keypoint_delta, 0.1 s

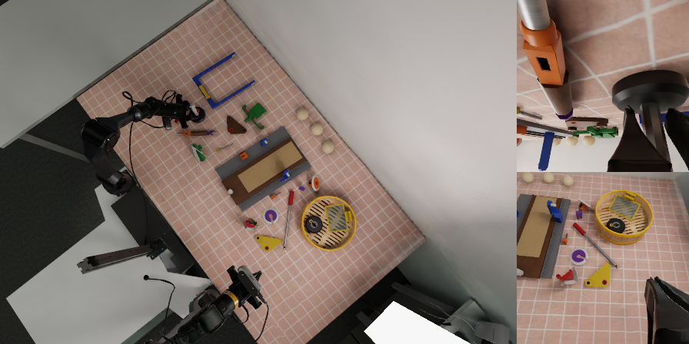R -1 1086 -171, 57 73 38, 62 -7 -78, 0. L -269 1364 453, 63 77 14, -22 -1 98, 32. Camera 1400, 0 99 14, 100 0 0

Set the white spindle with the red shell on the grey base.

R503506503490502512512499484 L494492498499501505501500497
